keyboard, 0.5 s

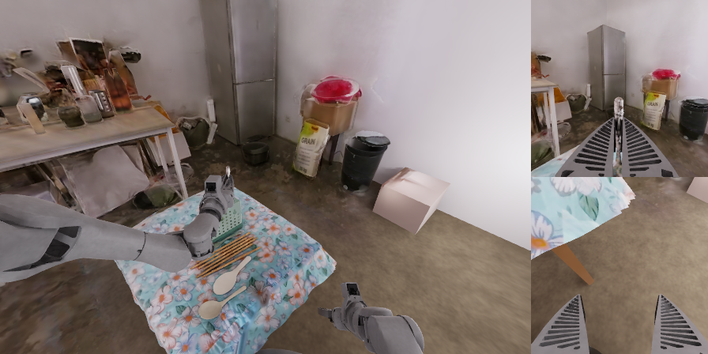R 263 845 397, 1 86 51, 100 0 -3, 119. L -151 465 714, 7 8 99, 100 0 -7, 10. Base. Camera 721, 0 54 84, 100 0 0

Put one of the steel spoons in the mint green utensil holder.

L> d2 f26 x10
